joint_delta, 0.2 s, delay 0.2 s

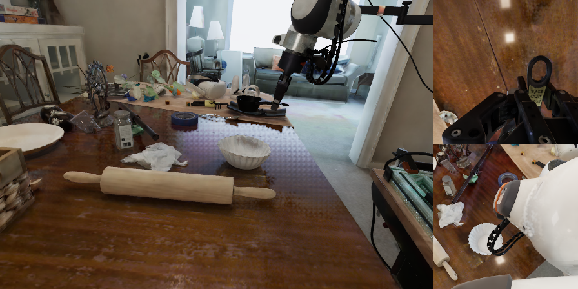R joints -8 5 -26 -140 18 154 -44, 436 -294 133, 18 -3 -98, 12 99 0, 22. Camera 464 515 332, 17 -90 -41, -97 -22 7

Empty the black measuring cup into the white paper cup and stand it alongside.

R550449509508326380911478
